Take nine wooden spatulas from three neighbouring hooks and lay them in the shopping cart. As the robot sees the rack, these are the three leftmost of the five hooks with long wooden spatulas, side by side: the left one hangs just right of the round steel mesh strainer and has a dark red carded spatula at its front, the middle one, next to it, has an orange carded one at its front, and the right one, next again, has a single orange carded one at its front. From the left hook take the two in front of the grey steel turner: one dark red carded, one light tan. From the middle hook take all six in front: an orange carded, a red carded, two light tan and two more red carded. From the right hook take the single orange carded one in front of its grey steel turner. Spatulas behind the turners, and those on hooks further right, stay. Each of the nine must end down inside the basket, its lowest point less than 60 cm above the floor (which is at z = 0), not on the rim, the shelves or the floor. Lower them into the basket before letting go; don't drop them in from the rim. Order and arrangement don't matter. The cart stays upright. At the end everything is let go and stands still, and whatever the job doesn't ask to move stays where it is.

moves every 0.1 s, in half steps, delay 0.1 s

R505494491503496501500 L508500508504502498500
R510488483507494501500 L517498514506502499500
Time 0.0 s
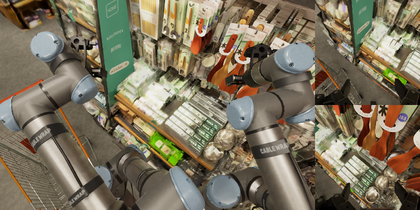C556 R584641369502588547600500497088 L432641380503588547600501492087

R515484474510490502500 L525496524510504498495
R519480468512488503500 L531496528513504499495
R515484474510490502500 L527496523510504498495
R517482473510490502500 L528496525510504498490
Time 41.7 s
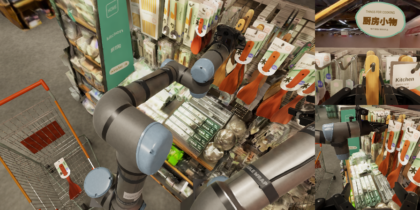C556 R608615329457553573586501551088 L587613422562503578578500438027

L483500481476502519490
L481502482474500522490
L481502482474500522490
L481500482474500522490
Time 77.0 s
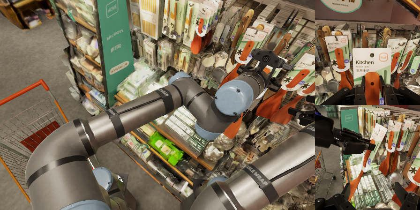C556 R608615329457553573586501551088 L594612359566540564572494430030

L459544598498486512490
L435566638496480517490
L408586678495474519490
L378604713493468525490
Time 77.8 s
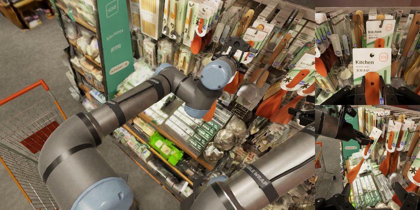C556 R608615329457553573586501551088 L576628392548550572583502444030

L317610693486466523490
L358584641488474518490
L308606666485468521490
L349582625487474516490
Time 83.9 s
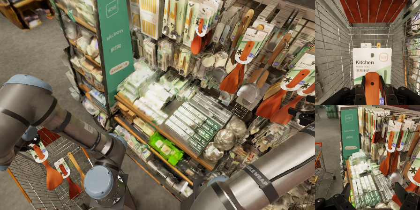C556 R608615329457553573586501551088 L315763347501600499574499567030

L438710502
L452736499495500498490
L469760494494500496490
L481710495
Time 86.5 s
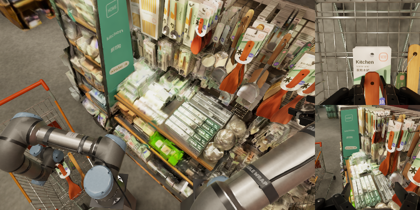C556 R608615329457553573586501551088 L312854343506600494574500567038

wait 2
L498490501
L491458504
L481410506
L473352507503500503500
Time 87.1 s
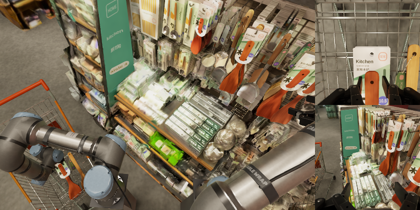C556 R608615329457553573586501551088 L312852343506600494574500567043

L471296508
L477248508507500506500
L486292504504500505500
L502268499507500506500
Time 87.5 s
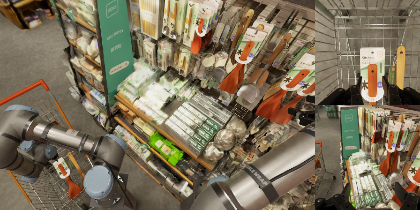C556 R608615329457553573586501551088 L309831344505600495574500567043

L522250495507500506500
L524298494504500505500
L542276491506500504500
L564268488506500504500
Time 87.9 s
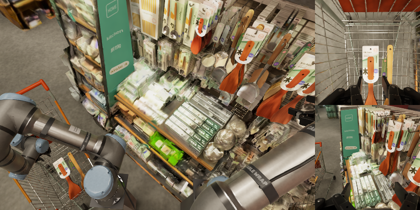C556 R608615329457553573586501551088 L310803344502600498574500567043

L589256484507500506500
L576308485504500505500
L591318483504500505500
L597338483504500505500
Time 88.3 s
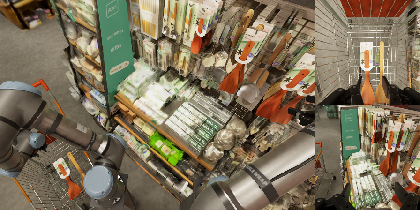C556 R608615329457553573586501551088 L318776343500600500574500567043

L602352480504500505500
L597372483504500505500
L578406484
L554440488
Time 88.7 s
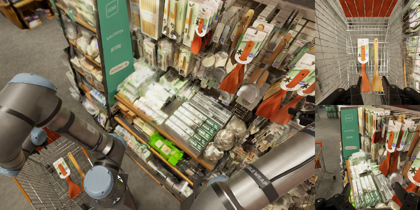C556 R608615329457553573586501551088 L329758341498600501574500567043

L532466493
L517482495
L507492497
L504496498
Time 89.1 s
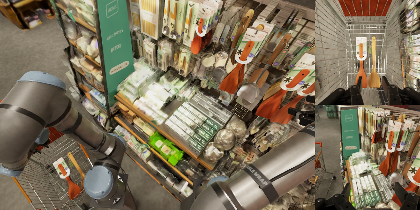C556 R608615329457553573586501551088 L334753340498600502574500567043

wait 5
L500498504
L497494519502504504500
L496488543501508508500
L495478576501514513500
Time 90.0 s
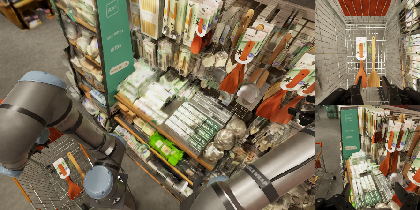C556 R608615329457553573586501551088 L335752341498600502574500567043

L497466610502520519500
L503456646502526525500
L514442681504532531500
L530430718509536535500
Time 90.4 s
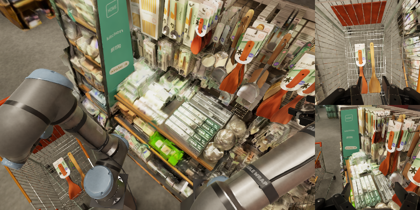C556 R608615329457553573586501551088 L335749352491600503579505561043

L554416749513540540500
L549430701511532532500
L575420722517536534500
L608406743521540534500
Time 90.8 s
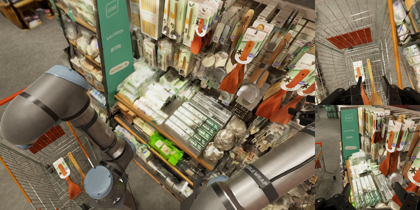C556 R608615329457553573586501551088 L339740378477597510586515549043

L593422698518532527500
L631404727524538531500
L604428669518528523500
L653406700526534526500
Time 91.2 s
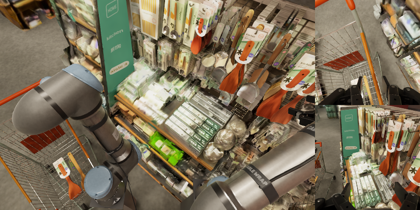C556 R608615329457553573586501551088 L350731404468592521590523537043

L623428652521526519500
L680402689529534522500
L645422643524526516500
L710394676532534519500
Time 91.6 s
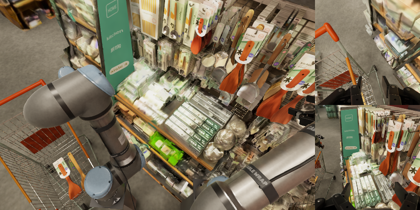C556 R608615329457553573586501551088 L367721425463586534592528528043

L667416633525528513500
L739388657535536516500
L691412617528528510500
L765384633539536510500
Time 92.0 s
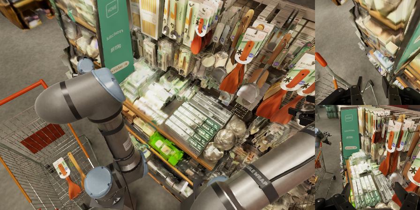C556 R608615329457553573586501551088 L389710443463579549593532520043

L711408597531528506500
L787380602539538505500
L725406574530528505500
L801376570539538501500
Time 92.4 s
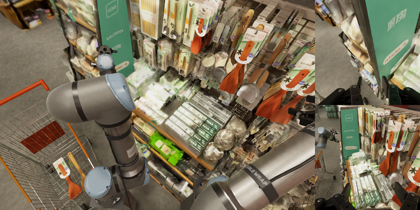C556 R608615329457553573586501551088 L418698457468570564594533512043

L735404548530528500500
L811374535540538496500
L741402519531530496500
L812374498540538492500
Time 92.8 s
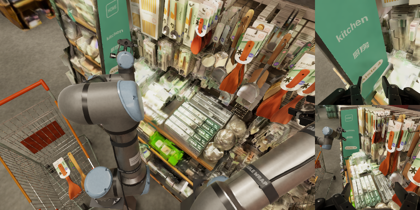C556 R608615329457553573586501551088 L450685464477560577595532503043

L742402491531530491500
L806376463538538486500
L735404465529528487500
L794378434534536483500
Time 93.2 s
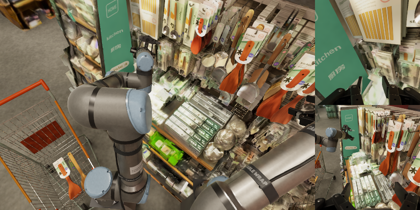C556 R608615329457553573586501551088 L482672463491548587596529494043

L725406441527528486500
L777382406533536480500
L712410421523528484500
L755388383529534477500
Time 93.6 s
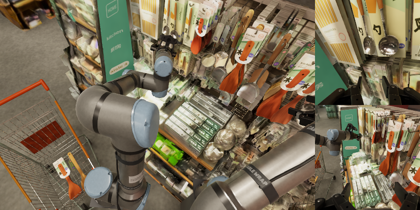C556 R608615329457553573586501551088 L513659456506537593596524484043

L692414405521526482500
L729394368525532476500
L672420394518526481500
L702402357522532475500
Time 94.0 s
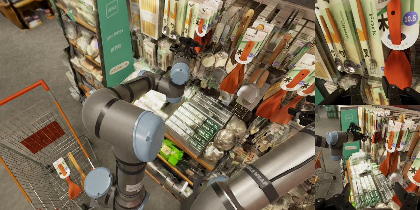C556 R608615329457553573586501551088 L539648443520527594595518475043

L652426388516524482500
L676412356518528477500
L683404331519532472500
L647422359515526479500
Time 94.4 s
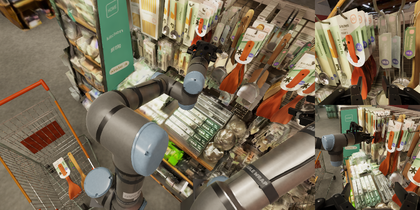C556 R608615329457553573586501551088 L560638428533517593593513465043

L648418346514528477500
L634422345512528477500
L624424347511526476500
L604434362510524478500
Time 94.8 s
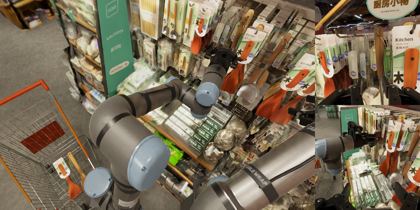C556 R608615329457553573586501551088 L579628410545508589589506455043

L578448391507518482500
L549466427504512490500
L530480457501506493500
L516488476
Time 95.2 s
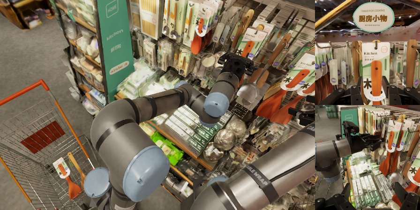C556 R608615329457553573586501551088 L589622397552501585585502448043

L508492488
L506496493
L503496497
L503498497
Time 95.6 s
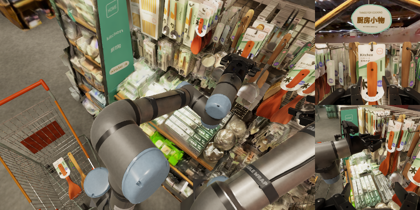C556 R608615329457553573586501551088 L590621395553501585585501447043

hold
hold
hold
hold
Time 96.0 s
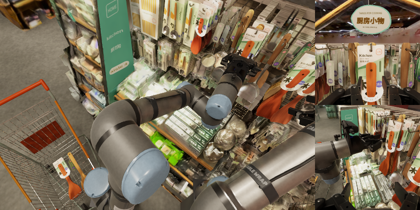C556 R608615329457553573586501551088 L590620394553501585585500447043

hold
L517500530500498500500
L552498582500492500500
L568500608500490500500
L559502597500490500500
L540502570500494500500
L522504541
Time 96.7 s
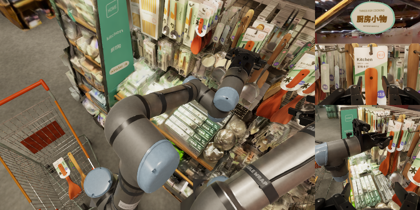C556 R608615329457553573586501551088 L597620404550500586586500450043

L509502522
L504502514
L501502508
L500502504
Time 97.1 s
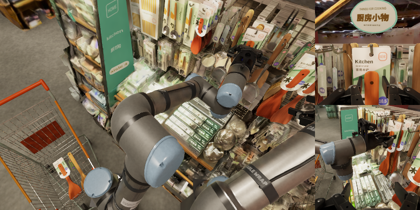C556 R608615329457553573586501551088 L599620407549500587587500451043

hold
hold
hold
hold
L499500498500500500460
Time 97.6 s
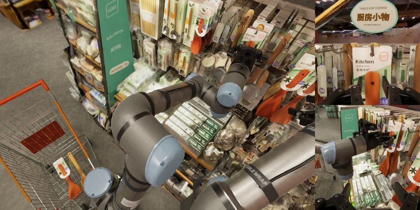C556 R608615329457553573586501551088 L599620408549500587587500451043

L499500498500500500460
L499498498500500500460
hold
L499496498502500499470
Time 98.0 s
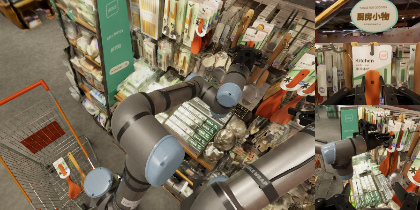C556 R608615329457553573586501551088 L599621408549501587587500451030

L499498498502500499470
L500498500500500500470
hold
hold
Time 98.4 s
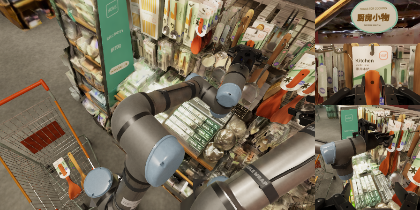C556 R608615329457553573586501551088 L599620408549500587587500451030

hold
hold
L498498496495500504490
L495494493491502508490
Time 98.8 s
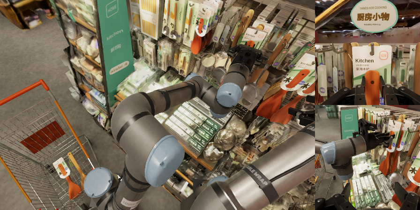C556 R608615329457553573586501551088 L599621408549501587587500451030

L492494491485502511490
L491494489482504514490
L488494488481504517490
L488494488481504517490
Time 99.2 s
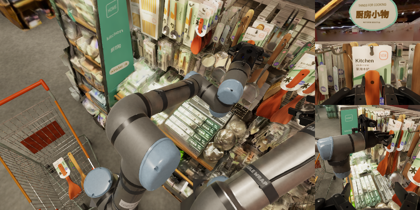C556 R608615329457553573586501551088 L598620407550507586586501450030

L486494488479504518490
L486494488479504518490
L486494488479504518490
L486492488479504518490
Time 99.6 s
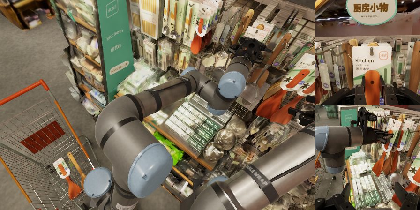C556 R608615329457553573586501551088 L597619405551518584585504448030

L486492488479504518490
L486492488479504518490
L486492488479504518490
L486490488481504517490
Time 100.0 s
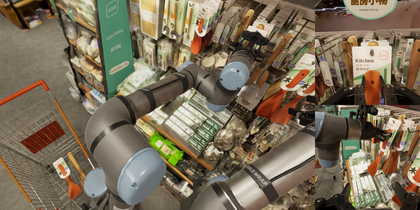C556 R608615329457553573586501551088 L596618404550528582584505446030

L486486487484504513490
L486482487488504512490
L485480485491502508490
L485478485493502505490
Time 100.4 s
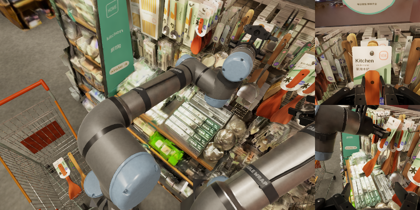C556 R608615329457553573586501551088 L594617402550538578583507444030

L481480480
L476482475
L472486471
L471492467
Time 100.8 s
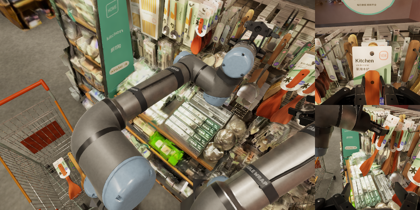C556 R608615329457553573586501551088 L592614399549540577582507444030

L477496473
L477500471
L476500469
L481502476
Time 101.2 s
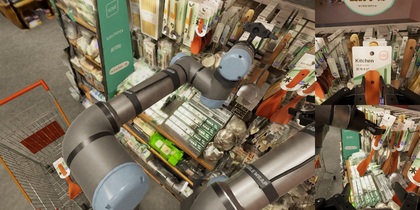C556 R608615329457553573586501551088 L589613396549540577582507444030

L477502473
L477502471
L481502476
L480500474
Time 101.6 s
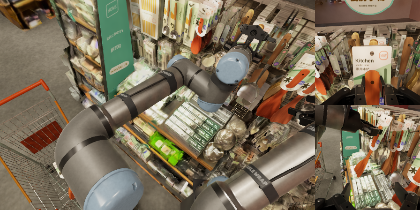C556 R608615329457553573586501551088 L586613393549541577582507444030

L480500474
L481500476
L481502476
L482502477
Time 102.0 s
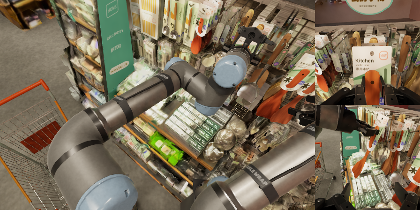C556 R608615329457553573586501551088 L584613390549541577582507444030

L482502479
L483502481
L486502482
L486502482
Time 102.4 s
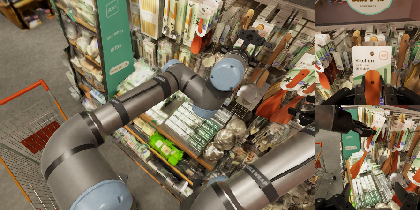C556 R608615329457553573586501551088 L581613387549541577582507444030

L487500484
L489500485
L490500487
L491502489
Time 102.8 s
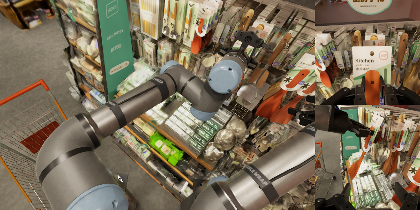C556 R608615329457553573586501551088 L580612385549540577582507444030

L492502491
L492504492
L494504492
L494504492
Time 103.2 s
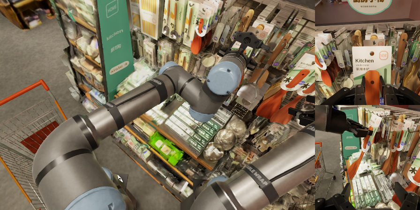C556 R608615329457553573586501551088 L579612384549540577582507444030

L495502493
L495502493
L495502493
L495502493
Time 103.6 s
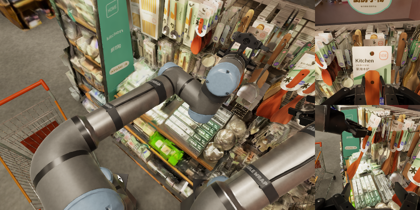C556 R608615329457553573586501551088 L578612383549540577582507444030

L495502493
L495502493
L495504493
L495504493
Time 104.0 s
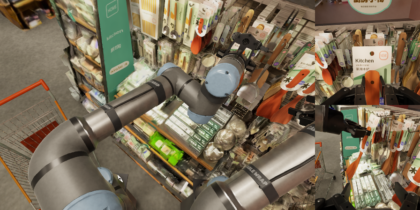C556 R608615329457553573586501551088 L577612382549540577582507444030

L495504493
L498502494
L498502496
hold
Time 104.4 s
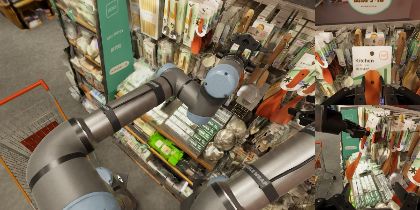C556 R608615329457553573586501551088 L577612382549540577582507444030

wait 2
L496506506501498502490
L485516526499496503490
L467532555499490507490
L441552592496484510490
L412576631492478517490
